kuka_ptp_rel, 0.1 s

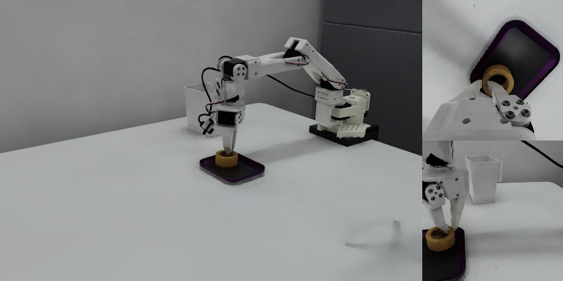R joints 4 50 -47 85 44, 278 -19 27, 2 -1 -100, 79 61 1, 8. Camera 738 603 340, -52 -77 -35, -83 56 0

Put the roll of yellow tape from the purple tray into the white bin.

PTP_REL {A1 -0.04, A2 -1.22, A3 -1.17, A4 2.27, A5 0.08}
GRIP(0.0)
